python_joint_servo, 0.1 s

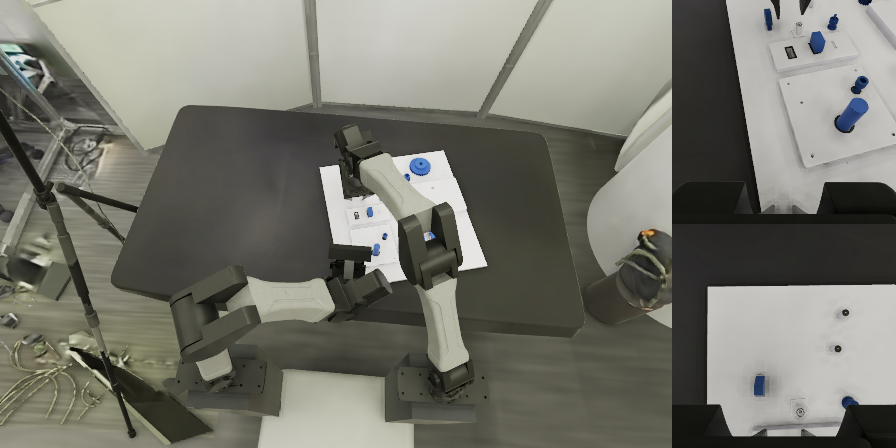R joints 26 130 112 -48 8 13, 456 -48 58, 42 3 -91, 18 -98 5, 29. L joints -64 100 51 -13 -40 -52, 229 -31 19, 74 -4 -67, -4 -100 1, 15. Camera -95 -15 934, 47 2 -88, 5 -100 0
right.servo_j([0.448, 2.273, 1.950, -0.843, 0.147, 0.222])
right.gripper.move(0.029)
left.servo_j([-1.117, 1.748, 0.887, -0.228, -0.706, -0.903])
left.gripper.move(0.015)

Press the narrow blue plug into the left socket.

right.servo_j([0.466, 2.298, 2.029, -0.823, 0.131, 0.267])
left.servo_j([-1.107, 1.769, 0.872, -0.227, -0.678, -0.909])
